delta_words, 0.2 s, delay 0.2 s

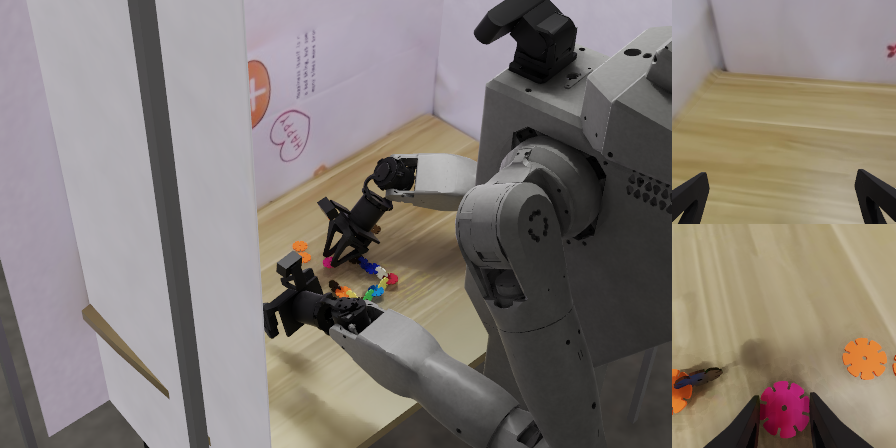R -8 1506 1648, -60 72 -35, -43 8 90, 30. L -123 1407 1433, -72 32 62, 65 0 76, 89. Camera 1542, 0 65 76, 100 0 0

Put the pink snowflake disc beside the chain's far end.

R left 2 down 11 near 14 cw 1 tipright 1 close 4 L right 0
